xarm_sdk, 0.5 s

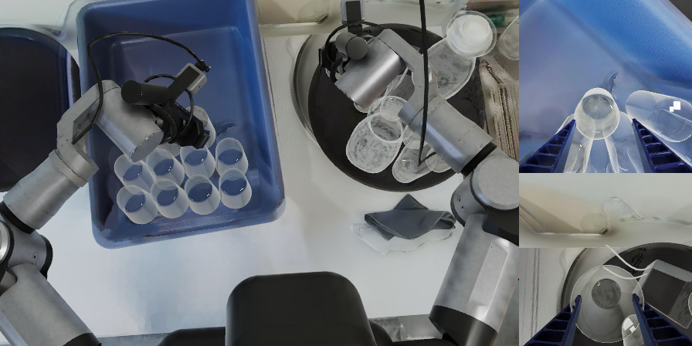R 611 -196 133, 55 2 -83, 3 -100 0, 60. L 478 118 137, 28 -34 -90, -68 -73 7, 67. Camera 120 12 1269, 21 -1 -98, -7 -100 0
right.set_servo_cartesian([611.0, -195.8, 132.5, -179.8, -33.7, 1.6])
right.set_gripper_position(495)
left.set_servo_cartesian([478.0, 118.0, 137.3, 175.6, -25.6, -40.9])
left.set_gripper_position(553)

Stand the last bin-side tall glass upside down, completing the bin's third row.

right.set_servo_cartesian([600.0, -166.9, 248.9, -158.1, -33.2, -11.3])
right.set_gripper_position(160)
left.set_servo_cartesian([466.0, 134.4, 196.3, 144.9, -31.4, -18.3])
left.set_gripper_position(557)
